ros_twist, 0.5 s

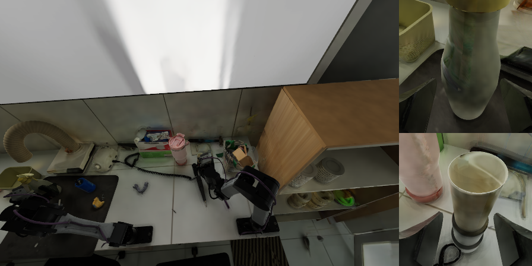R 334 -48 70, 92 34 -19, 35 -94 1, 71. L 243 804 82, 91 41 -8, 41 -91 2, 87. Camera -84 -42 884, 62 -2 -79, -7 -100 -3

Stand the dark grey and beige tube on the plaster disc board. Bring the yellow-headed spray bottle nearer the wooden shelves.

right_twist: {linear: {x: 0.001, y: 0.000, z: 0.001}, angular: {x: 0.00, y: -0.01, z: 0.00}}
right_gripper: {position: 0.013}
left_twist: {linear: {x: 0.000, y: 0.000, z: 0.001}, angular: {x: -0.01, y: 0.00, z: 0.00}}
left_gripper: {position: 0.031}
